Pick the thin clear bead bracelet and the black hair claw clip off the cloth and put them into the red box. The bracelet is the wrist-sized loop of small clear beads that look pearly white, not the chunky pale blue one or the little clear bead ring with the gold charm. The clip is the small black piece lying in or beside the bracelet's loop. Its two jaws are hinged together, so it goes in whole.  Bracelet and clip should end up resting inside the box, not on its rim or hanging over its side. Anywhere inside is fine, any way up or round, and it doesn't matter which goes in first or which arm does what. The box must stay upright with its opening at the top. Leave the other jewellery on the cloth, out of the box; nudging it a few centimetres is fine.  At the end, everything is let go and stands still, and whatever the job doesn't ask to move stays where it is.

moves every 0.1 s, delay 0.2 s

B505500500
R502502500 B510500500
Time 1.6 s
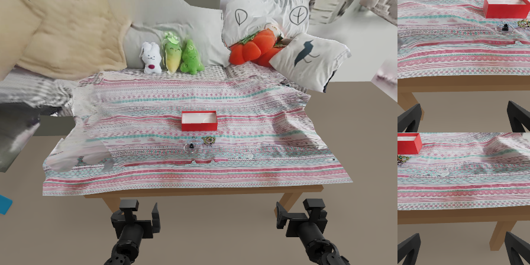C545 R575652327499535594600501501089e570643168 L453654325499537593600498502089e461642166 E500544

R502502500 B515500500
B518500500
B520500500
B520500500
B520500500
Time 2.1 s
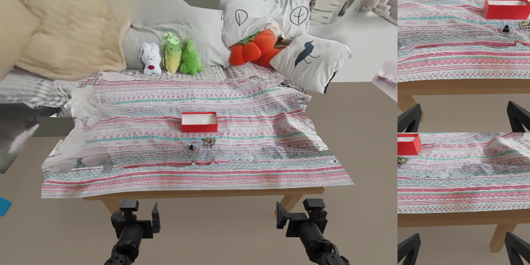C545 R578653325499535594600501501089e573644165 L456655323499537593600498501089e463643164 E500544

B520500500
B520500500
B520500500
B520500500
B520500500
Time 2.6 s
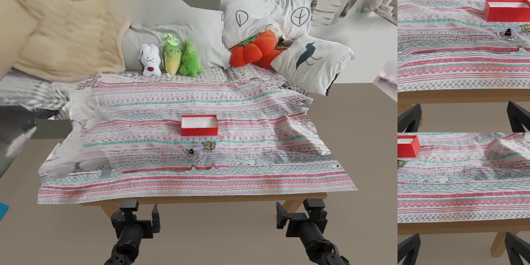C544 R578655328499535594600501500089e572645168 L457657327500537593600498501089e462645168 E500544

B520500500
B520500500
B520500500
B520500500
B520500500
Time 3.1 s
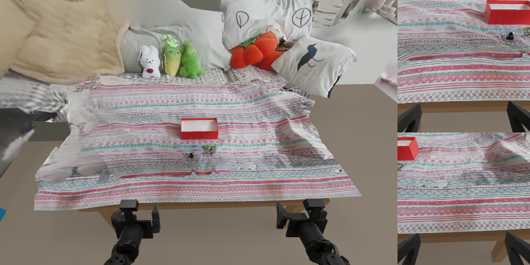C544 R576649324500535594600501500089e569639165 L455651324501537593600498500089e459639165 E500544

B520500500
B520500500
B520500500
B520500500
B520500500
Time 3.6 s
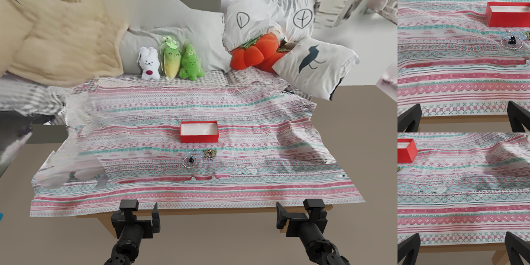C545 R580655324500535594600501500089e572645165 L458657324501537593600498500089e463645165 E500544

B520500500
B520500500
B520500500
B520500500
B520500500
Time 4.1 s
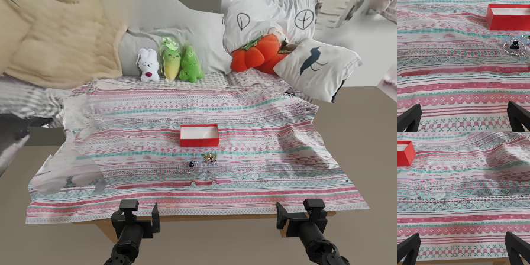C544 R579653326499535594600501501089e574643167 L457655324499537593600498502089e465643165 E500544

B520500500
B520500500
B520500500
B520500500
B520500500
